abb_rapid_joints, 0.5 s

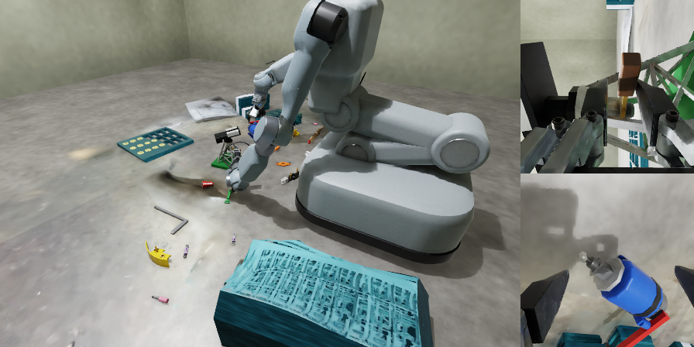R joints -7 48 -61 84 -22 -40 -54, 504 -259 133, 27 -19 -94, 95 21 23, 84. L joints 47 -75 19 -29 84 -21 -62, 465 16 99, 61 -80 1, 0 -2 -100, 22. Camera -277 1069 770, 41 -73 -54, -87 -49 1
T_ROB_R: MoveAbsJ [-6.8,48.1,-60.7,83.8,-21.7,-40.2,-54.3], vmax, fine, tool0;
T_ROB_R: g_MoveTo 84.4;
T_ROB_L: MoveAbsJ [46.6,-75.0,18.8,-28.5,84.2,-21.1,-62.1], vmax, fine, tool0;
T_ROB_L: g_MoveTo 21.8;

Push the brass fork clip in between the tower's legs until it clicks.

T_ROB_R: MoveAbsJ [-11.4,53.5,-64.7,81.1,-47.6,-41.5,-61.4], vmax, fine, tool0;
T_ROB_R: g_MoveTo 85.0;
T_ROB_L: g_MoveTo 22.2;
